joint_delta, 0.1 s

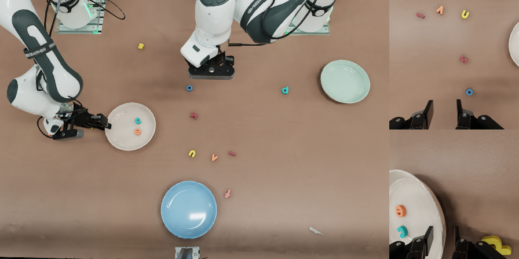R joints 7 27 6 -125 53 148 -33, 534 -328 32, 2 48 -88, -1 -88 -48, 34. L joints -19 16 -30 -102 7 115 -52, 426 71 255, 1 0 -100, 0 -100 0, 37. Camera 870 36 1042, -31 -1 -95, -2 100 -1

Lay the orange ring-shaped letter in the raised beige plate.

R496412465466446436539502 L500500500500500500500501
